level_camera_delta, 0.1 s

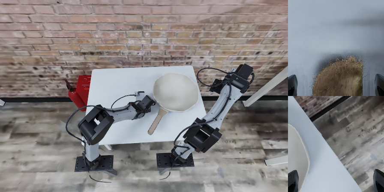R 421 689 433, 26 87 41, 85 0 -53, 87. L -20 908 468, -2 77 64, 100 -1 4, 87. Camera 950, 1 86 51, 100 -1 0

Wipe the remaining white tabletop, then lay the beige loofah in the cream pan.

R500500500500500500501 L504513496496503501501
